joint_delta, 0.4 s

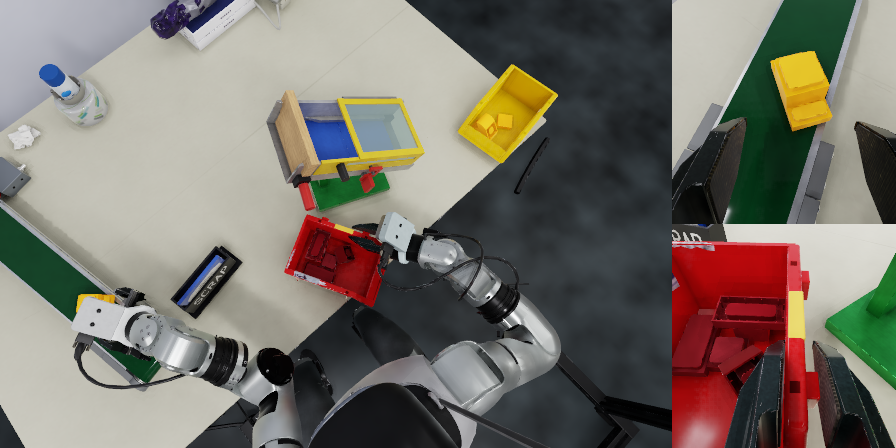R joints 19 -45 -18 -35 43 28 25, 260 -173 84, 79 52 -33, 55 -83 0, 16. L joints -63 -9 36 -4 35 74 7, 397 248 110, 68 48 -55, 57 -82 0, 61. Camera 136 -33 823, 21 -16 -96, -60 -80 0

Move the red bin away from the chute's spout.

R455502539540487497494484 L500500500500500500500501
